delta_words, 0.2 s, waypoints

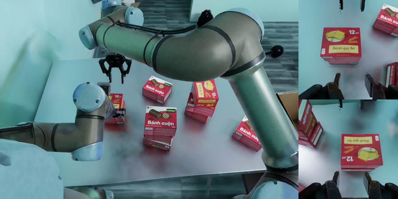R -141 713 654, -1 90 -43, -100 0 3, 48. L -148 712 465, 2 91 42, 100 0 -3, 48. Camera 884, 0 79 61, 100 0 0

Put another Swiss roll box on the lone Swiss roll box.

R right 22 up 12 near 14 tipaway 0 open 1 L right 22 up 10 near 8 tipaway 0 open 1
